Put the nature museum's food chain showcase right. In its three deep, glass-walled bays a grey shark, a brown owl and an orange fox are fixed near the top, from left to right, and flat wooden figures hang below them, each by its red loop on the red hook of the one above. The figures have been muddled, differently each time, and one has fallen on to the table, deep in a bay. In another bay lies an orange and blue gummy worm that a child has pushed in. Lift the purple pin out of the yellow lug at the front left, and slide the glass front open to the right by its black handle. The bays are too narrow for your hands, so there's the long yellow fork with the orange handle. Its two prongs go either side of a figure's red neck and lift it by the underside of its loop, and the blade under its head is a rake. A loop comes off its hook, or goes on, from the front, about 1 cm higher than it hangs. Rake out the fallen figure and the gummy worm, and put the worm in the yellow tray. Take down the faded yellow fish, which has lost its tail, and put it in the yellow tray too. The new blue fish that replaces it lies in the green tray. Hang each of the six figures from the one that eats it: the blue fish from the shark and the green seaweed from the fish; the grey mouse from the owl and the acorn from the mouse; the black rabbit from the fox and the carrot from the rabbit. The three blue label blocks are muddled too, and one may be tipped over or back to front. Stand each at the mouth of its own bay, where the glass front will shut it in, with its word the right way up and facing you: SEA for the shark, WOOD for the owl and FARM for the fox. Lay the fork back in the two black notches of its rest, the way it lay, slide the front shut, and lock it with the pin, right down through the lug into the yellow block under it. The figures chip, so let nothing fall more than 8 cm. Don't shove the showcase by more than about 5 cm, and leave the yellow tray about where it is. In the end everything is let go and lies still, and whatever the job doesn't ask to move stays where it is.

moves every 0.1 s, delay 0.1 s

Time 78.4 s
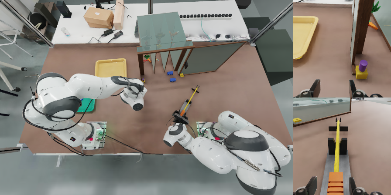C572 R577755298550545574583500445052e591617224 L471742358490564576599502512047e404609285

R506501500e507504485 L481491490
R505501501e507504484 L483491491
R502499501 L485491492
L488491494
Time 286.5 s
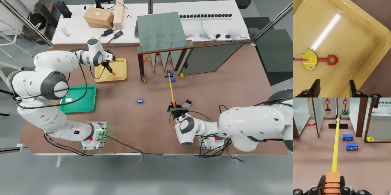C572 R553730311493550586600499508022e623597258 L403740395500600500565500424047e382609298

R529511495
R525510496
R515506511
R504501526
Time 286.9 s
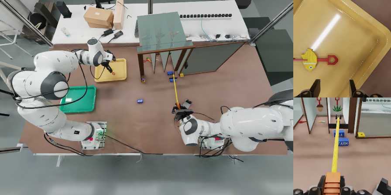C572 R562734310494549587600499508022e623597259 L403740395500600500565500424047e382609298

R495498541
R493499549
R493501537
R490502534
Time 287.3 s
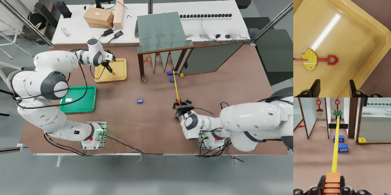C572 R562733322493547588600500508022e624597261 L403740395500600500565500424047e382609298

R487502531
R486503531
R489505524
R490507522498500498490
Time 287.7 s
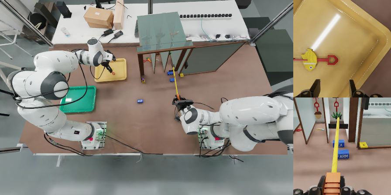C572 R561732329492547588600502508022e624597263 L403740395500600500565500424047e382609298

R490508520498500497490
R489509520498499497490
R489509520498499497490
R489510519497499497490
